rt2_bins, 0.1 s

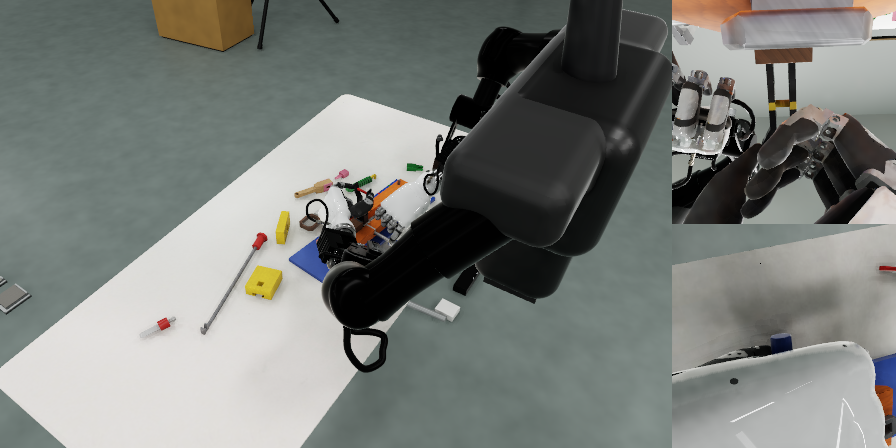R 272 -6 22, -11 34 -94, 23 92 30, 16, tips -36 126 220, -31 160 204, -40 120 158, -60 125 150, -80 130 142. L 374 -16 128, -7 -100 4, 100 -7 4, 39, tips 36 117 224, 31 172 207, 41 123 159, 61 128 151, 82 134 144. Camera -118 796 841, 43 -62 -65, -82 -57 0

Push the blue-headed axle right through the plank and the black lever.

0 130 128 128 128 128 128 255 128 128 128 128 128 128 128 128 128 128 128 128 128 128 128 128 128 128 128 128 128 255 128 128 128 128 128 128 128 128 128 128 128 128 128 128 128
